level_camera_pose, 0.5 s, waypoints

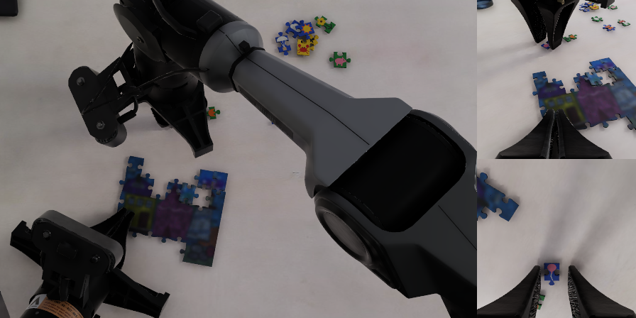R -27 817 325, 1 100 0, -43 0 90, 24. L -75 820 195, 37 50 78, 90 1 -44, 2. Camera 831, 5 95 31, 100 -6 0
R493704331501600500457500590024 L481705299537550578590501456002

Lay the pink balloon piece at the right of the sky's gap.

R494705331501600500457500590023 L481705299537551577590501456001
